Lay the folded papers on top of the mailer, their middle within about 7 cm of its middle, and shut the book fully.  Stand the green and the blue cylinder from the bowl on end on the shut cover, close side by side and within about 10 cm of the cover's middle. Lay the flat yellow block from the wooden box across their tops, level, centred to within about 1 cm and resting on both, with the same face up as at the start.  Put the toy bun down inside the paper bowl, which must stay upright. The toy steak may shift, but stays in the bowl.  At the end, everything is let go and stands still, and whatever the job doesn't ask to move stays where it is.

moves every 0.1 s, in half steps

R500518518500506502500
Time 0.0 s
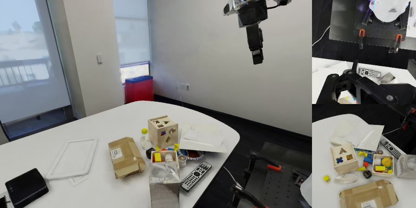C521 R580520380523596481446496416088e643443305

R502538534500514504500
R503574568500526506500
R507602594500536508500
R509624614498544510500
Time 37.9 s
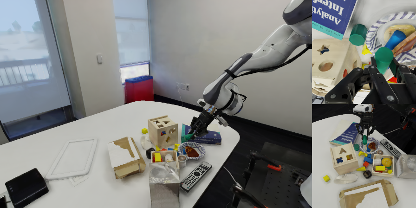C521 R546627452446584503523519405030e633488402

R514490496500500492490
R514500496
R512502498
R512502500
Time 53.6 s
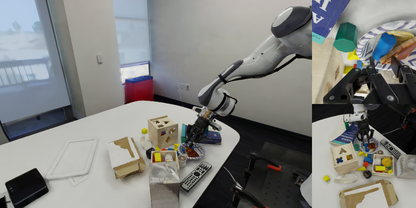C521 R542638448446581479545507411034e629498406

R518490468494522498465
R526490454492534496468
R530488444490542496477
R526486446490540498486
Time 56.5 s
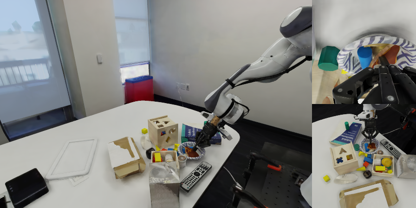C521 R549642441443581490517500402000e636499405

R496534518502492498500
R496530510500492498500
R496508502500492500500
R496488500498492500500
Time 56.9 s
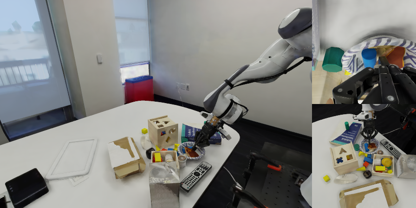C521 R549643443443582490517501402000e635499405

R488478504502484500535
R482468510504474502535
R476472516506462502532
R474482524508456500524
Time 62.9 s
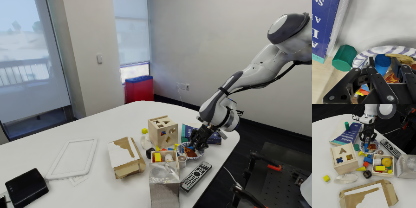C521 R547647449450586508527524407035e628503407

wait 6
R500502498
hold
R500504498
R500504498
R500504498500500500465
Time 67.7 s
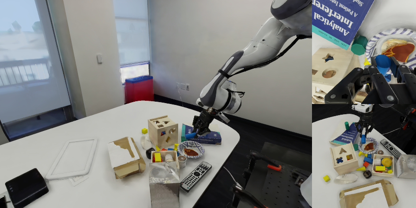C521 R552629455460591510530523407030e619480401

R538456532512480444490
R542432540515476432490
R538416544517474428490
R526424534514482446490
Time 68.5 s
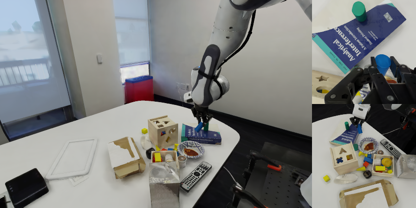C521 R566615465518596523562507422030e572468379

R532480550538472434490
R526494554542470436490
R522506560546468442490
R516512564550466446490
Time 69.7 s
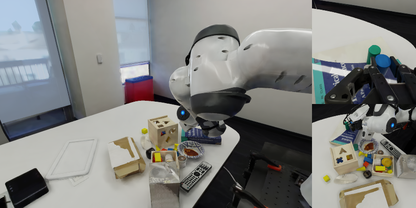C521 R574619480550550570584492446029e534517347

R502540526
R500526520
R500518514500500506490e506508520
R500512510498502508490
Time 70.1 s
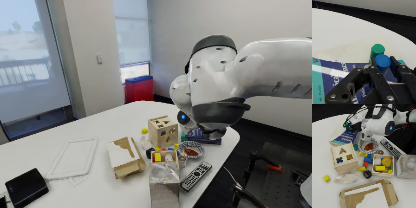C521 R574622481550549572584492447029e535522348

R502512508498502506490
R502510506498502506490
R502510504
R500510500
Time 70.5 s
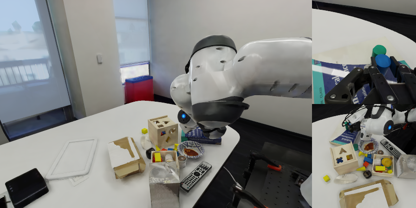C521 R574623483549550572584494446029e535522350

R500508498
R498506494
R498504494
R498504494
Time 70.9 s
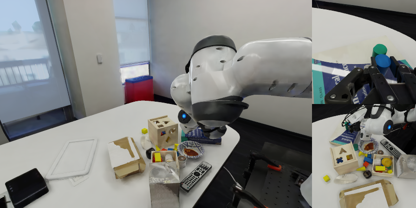C521 R574624483549550571584494446029e536522351

R498500494
R500498496
hold
hold
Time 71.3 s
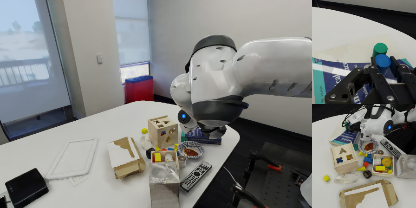C521 R573624483548551571584495446029e536522351

R502498498
R504498498
R506500498
R506500498
R504500498
hold
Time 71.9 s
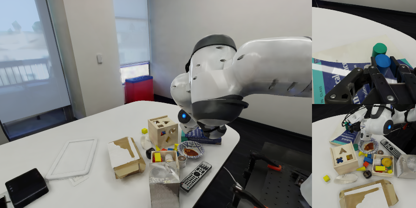C521 R574624483549551571584495446029e536522351

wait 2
R502504500500500496490
R502510504
R502516504500500494490
R500520506
R498516508
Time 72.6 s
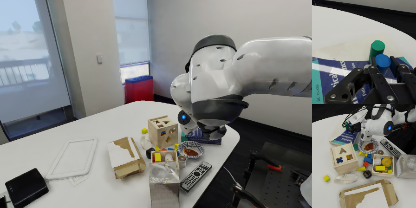C521 R574625481550551570584493446029e536522351

R498512512
R498508514
R498508514
R498508514
R498506514
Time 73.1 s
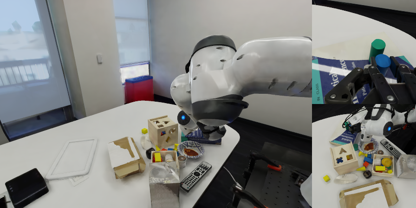C521 R574626482550551570583493445029e536522351

R500506512
R500506510
R500502508
R500500504
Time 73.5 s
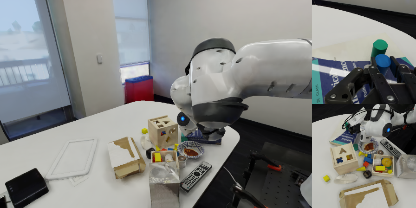C521 R574627483550550570584492446029e536524351

hold
hold
hold
hold
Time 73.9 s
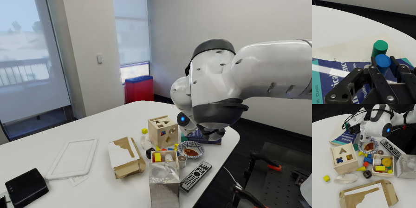C521 R574627483550550571584492446029e536524351

hold
hold
R500500498500500502533
R498498498500500502533
R498498498500500502533
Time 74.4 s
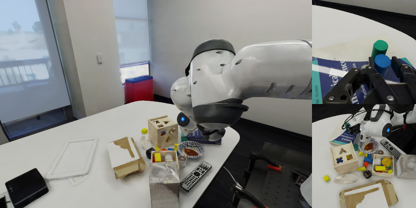C521 R574627483550550571584492446041e536524351

R498498498500500502525
R488482480500500502516
R478466464500500502508
R466448440498500502512
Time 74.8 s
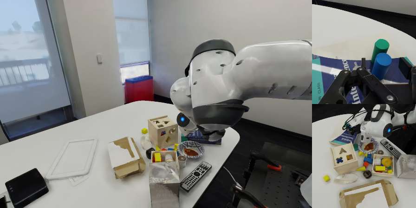C521 R572626482549549572585492447063e535523349

R455434422494500504512
R441434404478494512510
R433438392462490518500
R421444381444482524500
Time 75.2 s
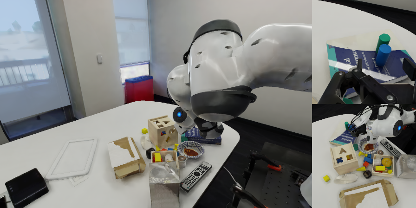C521 R562619473543556571588492453074e534511344

R413452369428478531500
R401456361420476537500e639208613
R387454359414472541500
R367446365418470545500
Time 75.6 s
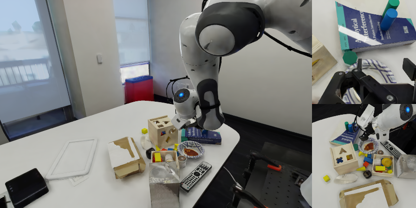C521 R550620454527582550594489466074e545482355

R389430409442476534500
R397428415450474528500
R433448428464478516500
R415490401458474514500
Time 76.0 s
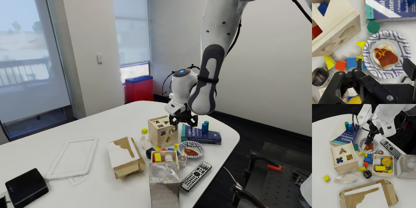C521 R534613445508595530598499478074e567463370

R397516389454470514500
R381542383456468514500
R375554395462466512500
R387566417470470508500
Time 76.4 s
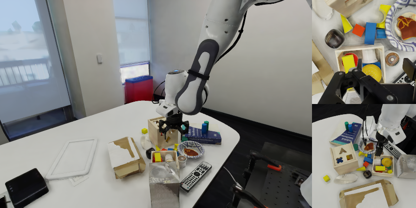C521 R517618428497599510600504492074e573465377

R397578431474474504500
R426586453482482502500
R448590470486486500500
R472580486492490500500
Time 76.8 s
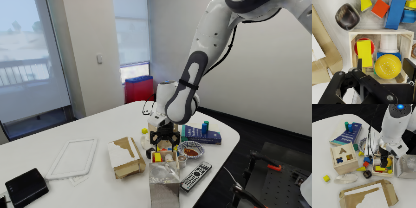C521 R507629421495600502600505499074e569474382

R482568494494494500500
R486542498496494500500
R486520500
R488506500
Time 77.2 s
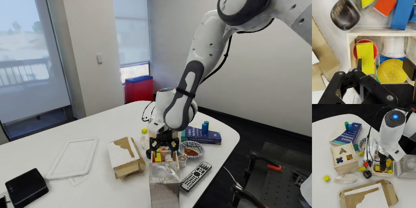C521 R506636421495600500600505500074e567480385

R490500498
R492498496
R494500494
R494500492
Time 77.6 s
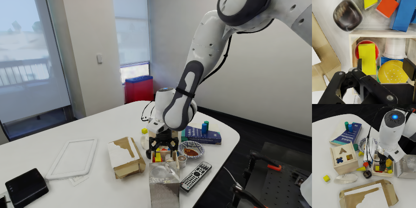C521 R505636421495600500600505501074e567481385

R496500494
R498500496
hold
hold
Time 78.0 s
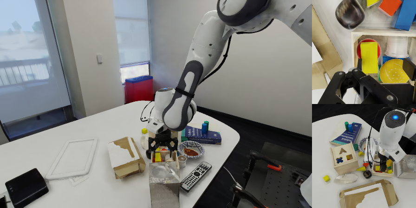C521 R505636421494600499600506502074e567481385

hold
R498490498500498496500
R492480498500494494500
R484478496502492494464
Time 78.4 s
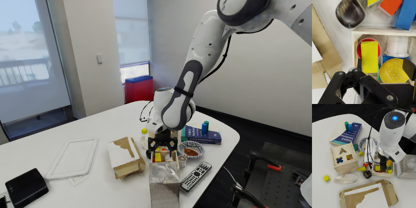C521 R504636420496600499600504503072e567481385

R478476494502492492464
R476480494504492492467
R476484494504490492476
R484486496504492494485
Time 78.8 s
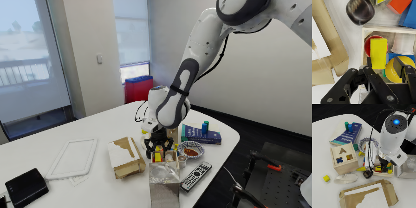C521 R500634419498600498600502507041e565481384

R494490500504496496494
R500494504
R504494504
R506494504
R506494504
R506494504
R504494504
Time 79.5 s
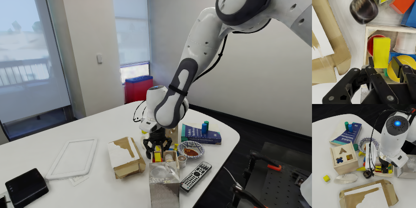C521 R499633419499600498600501508038e565481383

R504494504
R504494502
R504496502
R504498500
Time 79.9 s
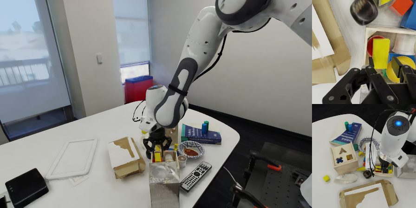C521 R499633420500600500600500509038e564480382

R504500498
R504500498
R502500496
R502500496
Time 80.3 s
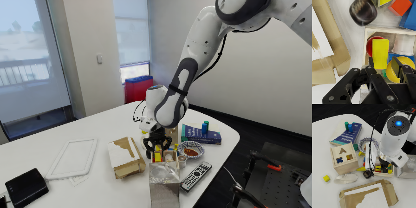C521 R500633420500600500600500509038e564480382

R502500496
hold
hold
hold
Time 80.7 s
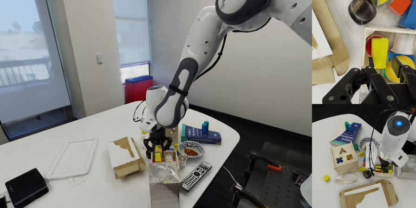C521 R500633419500600500600500508038e564480382

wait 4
R498508500
R498514500
R498522500
R496528500
R494534502
R492538504
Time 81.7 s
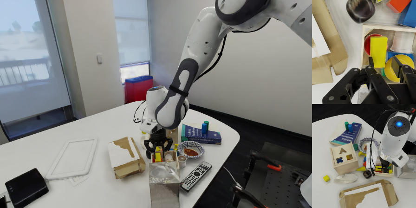C521 R501634418501600499600499509038e564480382

R490532506
R488528510
R486522512
R486522512
R486522512
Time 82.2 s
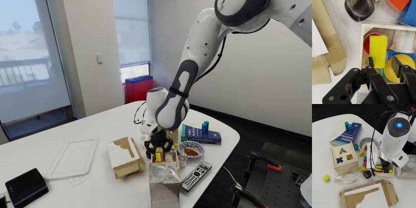C521 R501635418501600499600499509038e564481382

R486522512
R490522510
R494522506
R496522504
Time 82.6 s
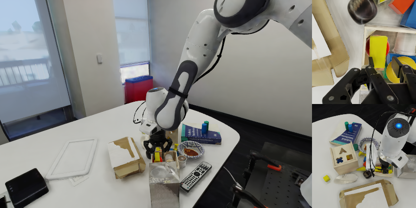C521 R500635419500600500600500509038e563482382

R496522504
R498522504
R498522504
R498520504
R498520502
R498520502
R498520502
R498520502
R498520502
R502510500
R504500498
R508490496500502500536
R512480494498502500536
R522482504498502504534
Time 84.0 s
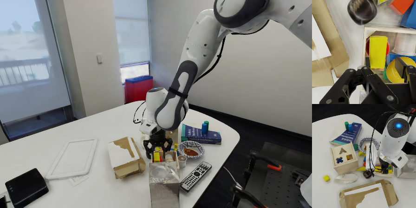C521 R500635419500600500600500508053e564482383

R530482514498502508525
R534486522498502510516
R536490522498500510508
R526498512498498508500
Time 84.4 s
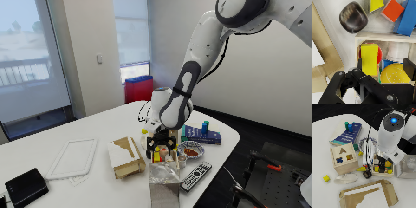C521 R504636424497600501600503505074e566482385

R514506500496496506500
R504504492496496504500
R500500490496496504500
R498494492498496504500
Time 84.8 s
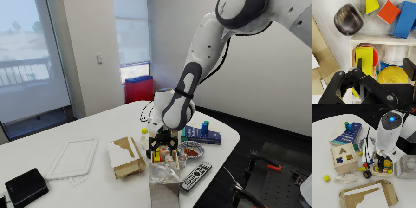C521 R506637424496600500600504505074e567482386

R498494492498496504500
R498494490498496502500
R500494490498496502500
R500494490
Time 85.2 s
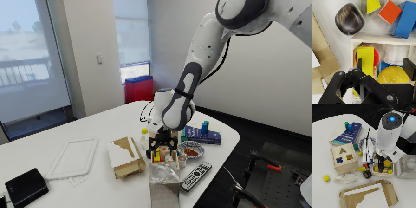C521 R505637424496600500600504506074e567482386

R500494492
R502494496
R504494498
R504494500
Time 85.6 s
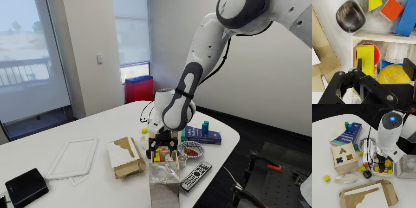C521 R505637423495600500600505507074e567482386

R502494500
R502494500
R500494500
R500494500
R500496500
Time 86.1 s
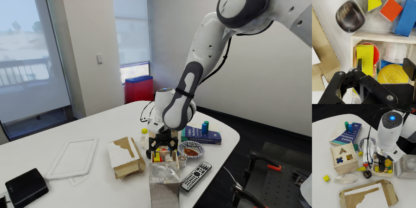C521 R505637423495600500600505507074e568482386

hold
hold
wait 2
R500500500498500500493
R500500500500500500493
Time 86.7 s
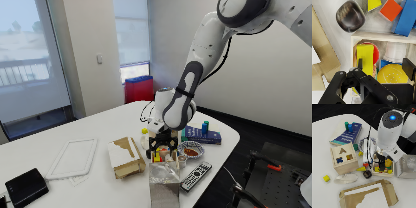C521 R505636423495600500600505507069e568482386

R500498500500500500487
R500498500500500500493
R500496500500500500488
R502496500498500500493
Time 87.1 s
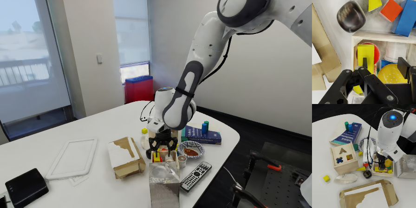C521 R505636423494600500600506507055e568481386

R502496500498500500488
R504498500498500498493
R504498498498500498488
R504500498498500498493
